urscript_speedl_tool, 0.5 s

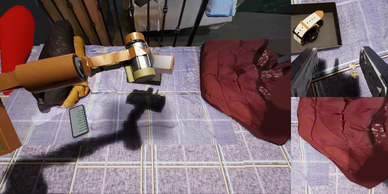R 461 259 258, 0 96 28, 100 -1 2, 84. L 54 419 345, 28 86 43, 95 -17 -28, 32. Camera 586, 0 89 45, 100 0 0

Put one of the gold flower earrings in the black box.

speedl(in_tool([0.000, 0.000, 0.000, 0.00, 0.00, 0.00]), a=5) # right
rq_move(1) # right
speedl(in_tool([-0.118, 0.034, 0.185, 0.00, -0.02, 0.00]), a=5) # left
rq_move(161) # left
